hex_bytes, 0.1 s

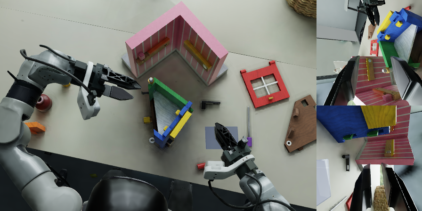R 146 813 155, -46 27 85, 2 -95 32, 14. L -57 712 215, 90 38 -20, -41 89 -18, 44. Camera 936, 0 97 25, 100 0 0

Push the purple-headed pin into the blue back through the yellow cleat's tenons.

7DA7EF7F7848835731D6D8257DB7E689A82A775751
